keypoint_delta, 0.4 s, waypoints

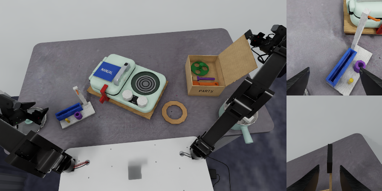R 519 569 638, -11 34 93, 90 43 -5, 29. L -463 666 327, 31 61 72, 92 0 -40, 71. Camera 865, -1 87 50, 100 1 0

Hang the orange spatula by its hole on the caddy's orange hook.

R441444458516511501514529483 L500500500504500498495500502
